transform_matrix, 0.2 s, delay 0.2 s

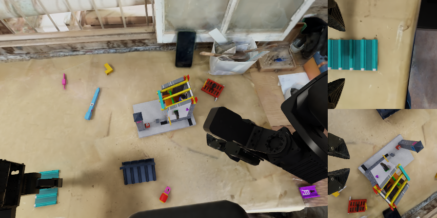R 303 -130 221, 43 23 -87, 82 -50 28, 20. L 200 424 40, -1 17 -99, -7 98 17, 86. Camera 164 16 718, 40 -3 -91, -7 -100 0
right matrix: 0.372 0.821 0.433 0.303 0.835 -0.500 0.230 -0.130 0.406 0.276 -0.871 0.221; gripper: 0.020
left matrix: -0.997 -0.074 -0.008 0.200 -0.074 0.983 0.165 0.424 -0.005 0.165 -0.986 0.040; gripper: 0.086

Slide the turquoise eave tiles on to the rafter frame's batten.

right matrix: 0.373 0.821 0.433 0.303 0.835 -0.500 0.230 -0.130 0.406 0.276 -0.871 0.221
left matrix: -0.997 -0.075 -0.011 0.199 -0.076 0.984 0.164 0.429 -0.001 0.164 -0.986 0.014; gripper: 0.085
